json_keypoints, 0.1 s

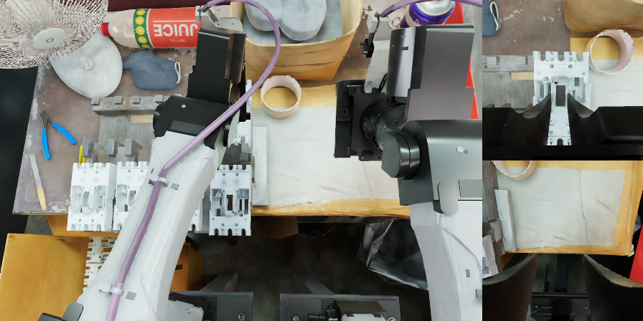R 299 -137 223, 50 0 -87, 1 -100 0, 56. L 390 73 147, 62 0 -78, 1 -100 0, 20. Camera 144 8 706, 23 7 -97, 1 -100 -7
{"right": {"points": [239.0, -137.4, 327.0, 298.2, -99.1, 222.7, 299.1, -175.1, 223.0]}, "left": {"points": [315.7, 72.4, 240.7, 390.2, 52.8, 146.6, 390.0, 92.5, 146.5]}}

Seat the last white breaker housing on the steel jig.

{"right": {"points": [238.5, -137.4, 325.3, 296.9, -99.2, 220.6, 297.8, -175.4, 221.0]}, "left": {"points": [315.7, 72.6, 240.8, 390.1, 62.9, 146.6, 390.0, 82.9, 146.6]}}
